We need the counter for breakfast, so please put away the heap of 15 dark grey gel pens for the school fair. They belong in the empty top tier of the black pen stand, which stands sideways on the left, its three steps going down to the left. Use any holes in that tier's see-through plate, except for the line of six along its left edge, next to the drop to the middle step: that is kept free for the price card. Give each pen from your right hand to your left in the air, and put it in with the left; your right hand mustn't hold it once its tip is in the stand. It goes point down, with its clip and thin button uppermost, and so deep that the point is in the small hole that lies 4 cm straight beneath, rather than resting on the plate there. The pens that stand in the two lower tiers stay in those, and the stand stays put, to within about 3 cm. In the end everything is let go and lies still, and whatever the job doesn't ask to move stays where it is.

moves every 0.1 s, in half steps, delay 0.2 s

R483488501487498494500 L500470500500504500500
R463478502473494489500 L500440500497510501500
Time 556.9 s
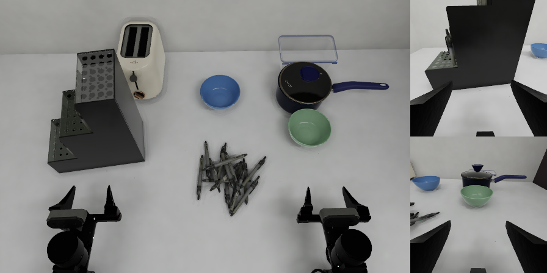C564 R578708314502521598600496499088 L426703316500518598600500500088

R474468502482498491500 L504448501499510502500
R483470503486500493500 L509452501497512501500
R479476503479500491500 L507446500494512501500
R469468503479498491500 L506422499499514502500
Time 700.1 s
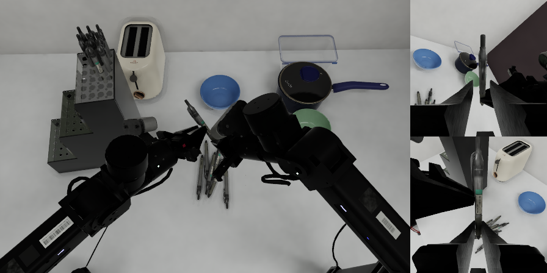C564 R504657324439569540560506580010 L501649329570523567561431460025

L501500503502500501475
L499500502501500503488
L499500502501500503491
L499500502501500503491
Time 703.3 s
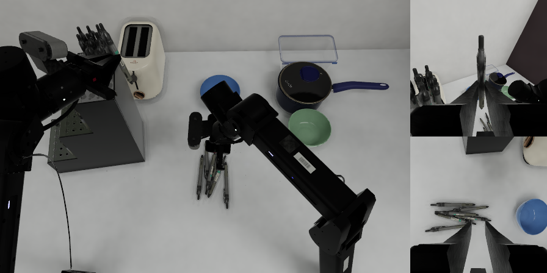C564 R502693341470593523504478597021 L461618349563524574578478441009

R498570518495468475500 L446514502512508515491
R499572516493468474500 L446516502512506515491
R502574508491466474500 L447518508510506514491
R503570502490468476500 L452518511508506513491
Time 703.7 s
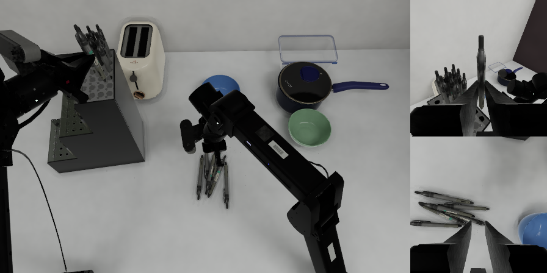C564 R500708347483597516479481596021 L447620351561524575579492439009

R503548495491478484500 L469514506504506508491
R503522492498452489500 L486510514
R501504491502430489500 L493510522
R501502491504424491500 L491512528
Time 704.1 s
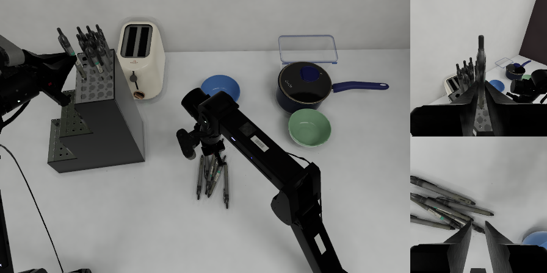C564 R500717348491599510459487590021 L439622354561525576578500437009

R501504491500448493500 L495508518
R503504492499456494500 L504502512
R503504492499456494500 L509502511
R503504492499458494500 L508504513
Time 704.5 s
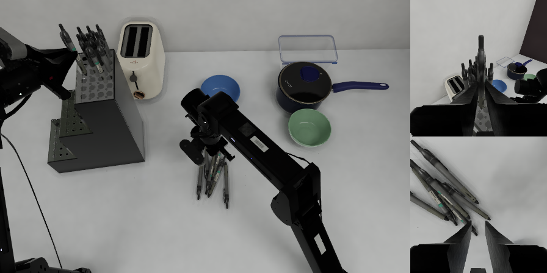C564 R500717348491599510429486569021 L438624358561525575578500437009

R503504492499460494500 L508506513
R503504492499462494500 L506506513
R503504492499462494500 L506506513
R504504491499468494500 L507504512
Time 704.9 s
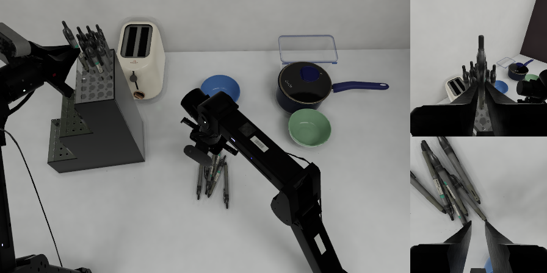C564 R500717348491599510415487551021 L439625360561525575577501436009

R504504491501434491500 L506502506
R503504492505398489500
R503504492502422489500
R504504491499464494500
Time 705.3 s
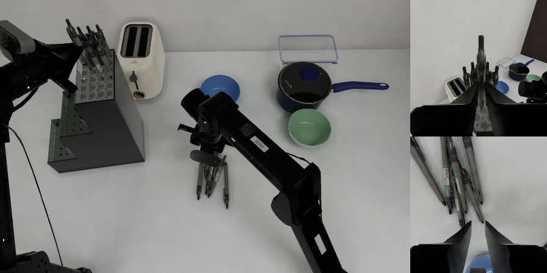C564 R499717348491599510401489512021 L440626362561525575577501436009

R506504492497490498500
R506506492495496497500
R504504491
R506504492
